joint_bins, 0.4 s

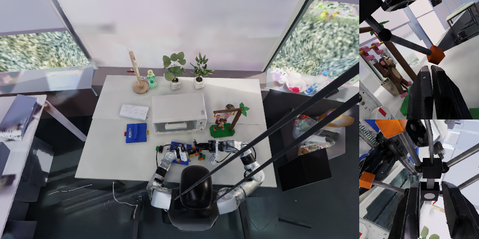R joints -61 -62 32 2 -7 -58 34, 264 -21 208, 9 93 -36, -10 37 92, 20. L joints -29 20 -18 12 -8 -34 -47, 275 -37 131, 24 -96 16, -78 -29 -56, 0. Camera -84 47 1137, 47 3 -88, 5 -100 -1

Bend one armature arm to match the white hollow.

128 128 128 127 128 128 128 0 138 132 127 104 130 140 132 0
